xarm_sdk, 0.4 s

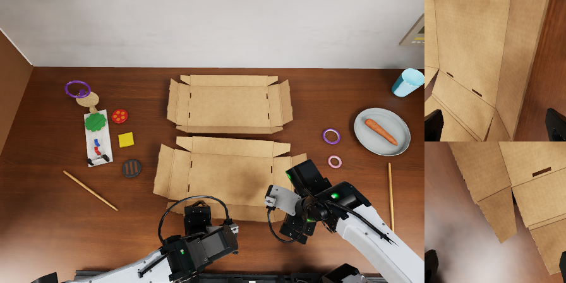R 181 -153 106, 8 8 -99, 91 -40 4, 95. L 177 97 75, 66 -5 -75, -75 -8 -65, 79. Camera 42 55 868, 42 2 -91, 2 -100 -1
right.set_servo_cartesian([181.0, -152.7, 106.0, 177.5, -6.3, 66.5])
right.set_gripper_position(850)
left.set_servo_cartesian([177.2, 96.9, 75.4, -139.1, -5.2, -88.2])
left.set_gripper_position(702)

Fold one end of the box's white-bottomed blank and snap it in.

right.set_servo_cartesian([183.8, -140.8, 111.3, 180.1, -0.5, 75.5])
left.set_servo_cartesian([176.2, 82.7, 69.4, -136.9, 1.0, -93.4])
left.set_gripper_position(701)
